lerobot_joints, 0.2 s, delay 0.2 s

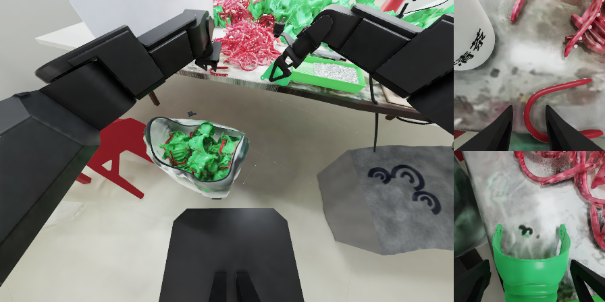R joints -78 33 73 -60 -78 30 67, 721 -170 25, 26 38 -89, 82 -57 0, 88. L joints 74 -14 -68 60 63 30 -71, 777 86 14, 46 -9 -88, -21 -98 -1, 35. Torso joints 200. Base. Camera 222 24 290, 51 -1 -86, 0 -100 1
{"right_j1.pos": -77.9, "right_j2.pos": 32.6, "right_j3.pos": 72.8, "right_j4.pos": -60.3, "right_j5.pos": -78.4, "right_j6.pos": 29.8, "right_j7.pos": 67.1, "right_grip.pos": 88, "left_j1.pos": 74.4, "left_j2.pos": -13.9, "left_j3.pos": -68.3, "left_j4.pos": 60.3, "left_j5.pos": 63.2, "left_j6.pos": 29.9, "left_j7.pos": -70.6, "left_grip.pos": 35, "t1.pos": 200.0, "forward.pos": 0.0, "left.pos": 0.0, "turn_left.pos": 0.0}

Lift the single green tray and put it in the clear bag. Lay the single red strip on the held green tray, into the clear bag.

{"right_j1.pos": -78.1, "right_j2.pos": 32.4, "right_j3.pos": 73.0, "right_j4.pos": -60.1, "right_j5.pos": -78.7, "right_j6.pos": 29.8, "right_j7.pos": 67.6, "right_grip.pos": 19, "left_j1.pos": 74.4, "left_j2.pos": -13.9, "left_j3.pos": -68.4, "left_j4.pos": 60.4, "left_j5.pos": 63.3, "left_j6.pos": 29.9, "left_j7.pos": -70.5, "left_grip.pos": 0, "t1.pos": 200.0, "forward.pos": 0.0, "left.pos": -0.1, "turn_left.pos": 0.0}
